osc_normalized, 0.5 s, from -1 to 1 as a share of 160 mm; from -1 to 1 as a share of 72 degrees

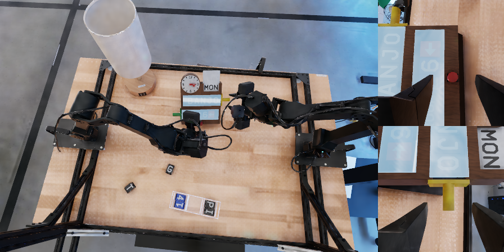R 155 -116 125, 55 59 -60, 70 7 71, 45. L 53 5 79, 66 -44 -61, -70 -6 -71, 44. Camera -241 29 905, 34 2 -94, 7 -100 0

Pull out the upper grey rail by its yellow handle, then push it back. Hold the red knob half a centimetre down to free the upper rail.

[0.023, 0.022, -0.021, 0.000, 0.000, 0.000, 0.29, 0.028, -0.014, -0.036, 0.002, -0.001, -0.004, 0.40]
